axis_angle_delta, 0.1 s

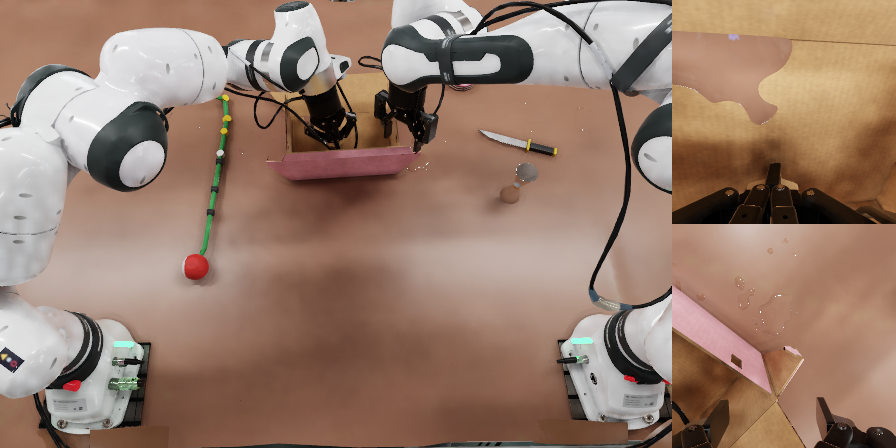R 426 -116 127, -30 -1 -95, -64 -74 21, 76. L 481 23 18, -34 -24 -91, 13 -97 21, 0. Camera -121 20 1020, 37 1 -93, -1 -100 -1

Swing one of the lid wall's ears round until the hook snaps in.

right position: 0.1 0.3 -2.8; rotation: -0.58 0.54 0.61 0.9
left position: -0.5 -0.4 -2.7; rotation: 0.59 0.70 0.40 0.3; gripper: 0.0
